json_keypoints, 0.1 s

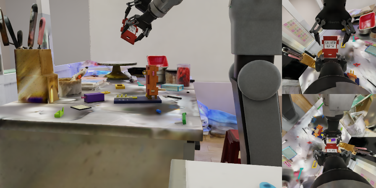R 500 -110 330, 37 28 -89, 70 54 46, 101. L 518 -83 278, 70 -43 -57, -70 -54 -46, 70. Camera 256 1110 236, 17 -97 -18, -99 -17 0
{"right": {"points": [455.8, -143.9, 436.1, 457.5, -142.3, 301.8, 542.4, -77.5, 357.8]}, "left": {"points": [434.3, -31.8, 346.7, 486.6, -107.3, 257.2, 550.2, -58.4, 298.8]}}

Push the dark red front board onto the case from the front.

{"right": {"points": [458.4, -141.8, 432.9, 460.2, -141.2, 298.5, 545.2, -75.8, 354.4]}, "left": {"points": [434.7, -32.8, 347.8, 501.2, -97.5, 267.7, 536.4, -70.5, 290.6]}}
